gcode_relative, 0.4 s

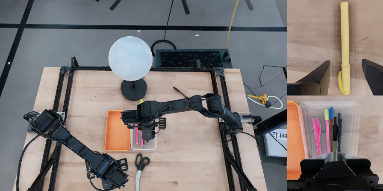R -14 -18 75, 0 1 -100, 0 -100 -1, 9. L -211 152 36, 1 -1 -100, -21 98 -1, 39. Camera -295 6 1051, 42 -1 -91, 1 -100 1

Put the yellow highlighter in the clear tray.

T1 G91 G1 X-0.9 Y-0.6 Z-7.5 A0.0 B0.0 C0.1 S0.0
T2 G91 G1 X0.1 Y0.2 Z-7.2 A0.4 B0.4 C-0.2 S39.2
